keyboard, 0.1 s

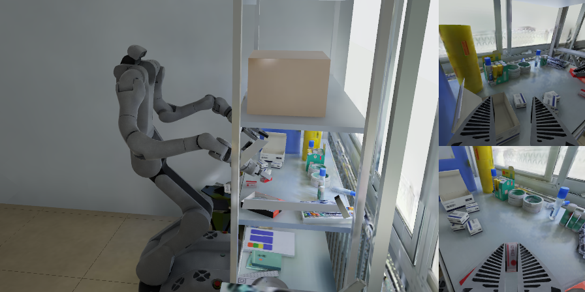R 221 749 1641, 65 59 48, 59 0 -81, 21. L 236 691 2029, 71 41 -57, -63 0 -78, 78. Base. Camera 828, 0 34 94, 100 0 0

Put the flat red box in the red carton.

R> d4 r7 s11 e3 l1 x21 L> z2
